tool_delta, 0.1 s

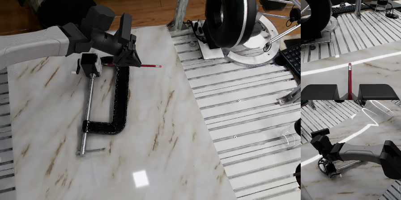R 7 741 505, 89 45 -4, -4 -1 -100, 5. Camera 819, 6 89 45, 100 -7 0

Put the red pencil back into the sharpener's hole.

R496495498501499499495
